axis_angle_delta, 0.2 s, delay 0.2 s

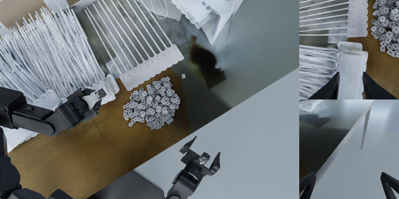R 439 -232 32, 93 0 -37, -1 -100 -1, 99. L 356 189 127, 63 0 -78, -34 -90 -27, 35. Camera 287 -83 1191, 15 10 -98, 57 -82 0

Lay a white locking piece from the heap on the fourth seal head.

right position: 0.0 0.0 0.0
left position: 0.6 -4.5 -0.9; rotation: 0.06 1.00 0.01 7.6; gripper: 2.8
